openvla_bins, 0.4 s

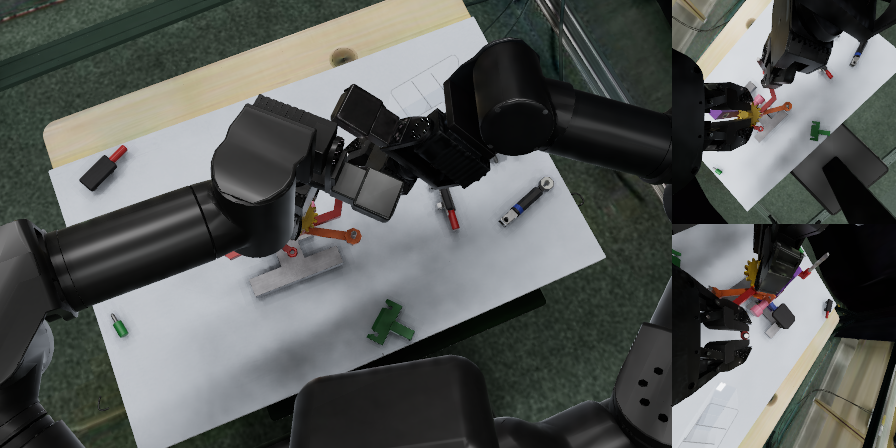R 12 -82 985, -50 2 86, 41 -88 25, 16. L -50 -16 908, -2 30 95, -39 88 -28, 16. Camera 1046, 1 -28 -96

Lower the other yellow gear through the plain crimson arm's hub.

128 128 128 128 128 128 0 127 128 129 128 128 128 0
